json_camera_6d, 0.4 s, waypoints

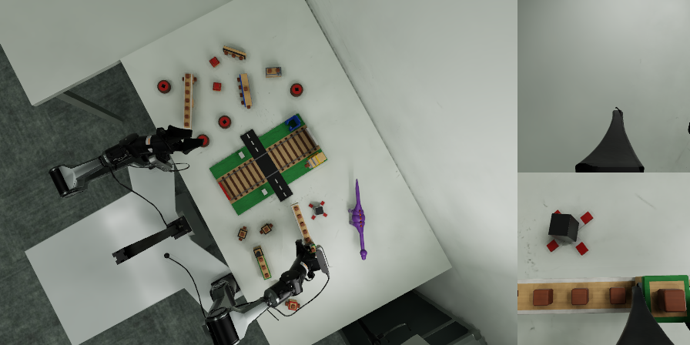R 194 287 1225, 40 -28 87, 35 93 13, 31. L -192 -100 973, 93 -7 -36, 36 32 88, 56. Camera 1331, 0 -4 -100
{"right": {"position": [0.194, 0.287, 1.225], "rotation": [0.846, -0.254, -0.469, 0.351, 0.927, 0.131], "gripper": 0.031}, "left": {"position": [-0.192, -0.100, 0.973], "rotation": [-0.055, 0.946, -0.320, 0.361, 0.317, 0.877], "gripper": 0.056}}

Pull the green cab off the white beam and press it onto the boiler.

{"right": {"position": [0.134, 0.220, 1.180], "rotation": [0.965, 0.153, -0.213, -0.029, 0.870, 0.493], "gripper": 0.000}, "left": {"position": [-0.177, 0.002, 0.991], "rotation": [-0.390, 0.918, 0.075, 0.260, 0.031, 0.965], "gripper": 0.055}}
